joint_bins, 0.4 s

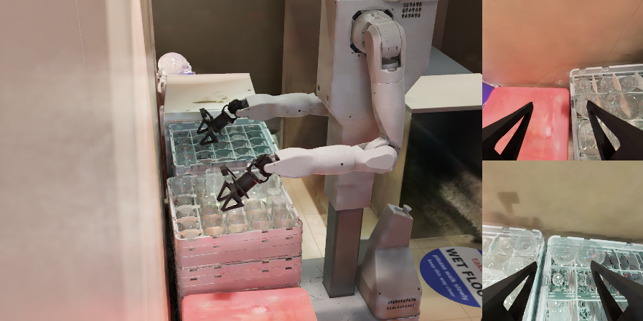R joints 6 -9 0 97 -1 -40 0, 594 -288 271, 78 -6 -62, 2 -99 13, 89. L joints -7 8 1 -98 -1 40 0, 587 292 270, 78 9 -62, 0 -99 -15, 89. Torso joints -100. Base. Camera 853 2130 1381, -16 -88 -45, -98 18 0

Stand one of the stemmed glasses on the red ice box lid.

128 128 128 128 128 128 128 252 135 132 119 132 128 163 140 171 128 128 128 128
